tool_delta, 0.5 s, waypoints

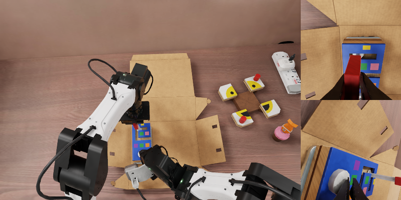R -38 837 258, -52 62 59, -28 -78 56, 0. L -63 795 358, 0 100 1, 100 0 4, 15. Camera 898, -1 87 49, 100 1 0

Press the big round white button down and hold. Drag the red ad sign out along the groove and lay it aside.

R500500500501500500500 L496488508502498499499
